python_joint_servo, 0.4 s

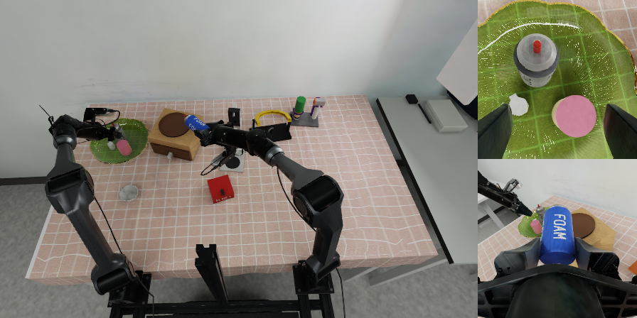R joints 28 106 -79 89 24 97, 434 44 246, 55 76 -36, 72 -64 -25, 46. L joints 24 129 -113 -31 57 46, 538 429 116, 50 -21 -84, -20 -97 13, 71. Camera -158 -44 950, 55 -3 -83, -6 -100 0
right.servo_j([0.493, 1.844, -1.378, 1.557, 0.422, 1.700])
right.gripper.move(0.046)
left.servo_j([0.425, 2.258, -1.972, -0.538, 0.987, 0.798])
left.gripper.move(0.071)

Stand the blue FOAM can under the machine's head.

right.servo_j([0.500, 1.854, -1.391, 1.541, 0.415, 1.711])
right.gripper.move(0.034)
left.servo_j([0.297, 2.085, -1.895, -0.679, 1.045, 0.476])
left.gripper.move(0.072)
